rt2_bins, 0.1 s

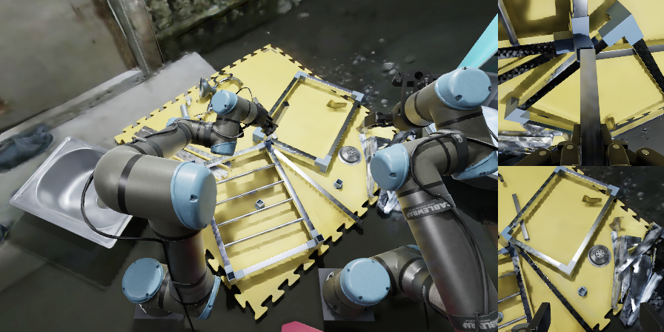R 369 -366 435, 48 0 -88, -1 -100 0, 88. L 572 -77 203, 37 -53 -76, 91 36 19, 21. Camera -161 -1 1072, 53 2 -85, 1 -100 -1

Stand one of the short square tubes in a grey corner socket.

0 128 128 128 128 128 128 0 128 128 127 128 128 128 254
